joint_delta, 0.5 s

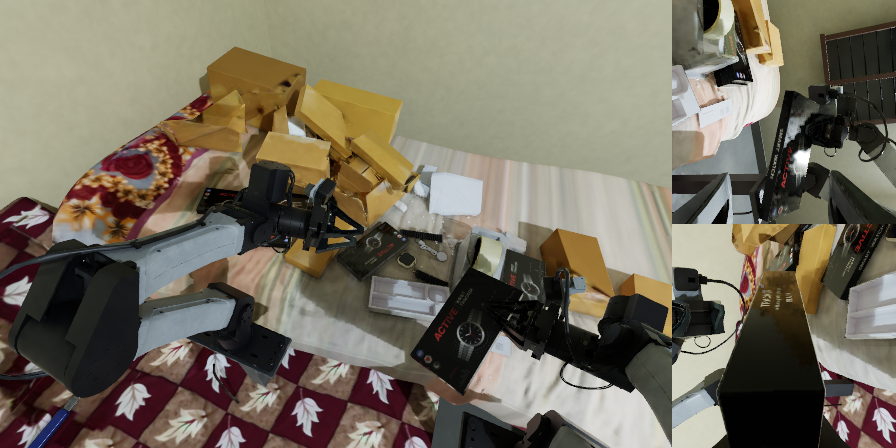R joints -15 58 25 -46 -72 -3, 180 -162 243, 30 90 -30, 15 -36 -92, 20. L joints -3 54 22 -1 65 -48, 215 112 281, 29 -93 -23, -13 -27 95, 50. Camera -140 9 755, 60 23 -77, 37 -93 1

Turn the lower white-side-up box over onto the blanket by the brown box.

R355579485575466494480 L544497446539379400499
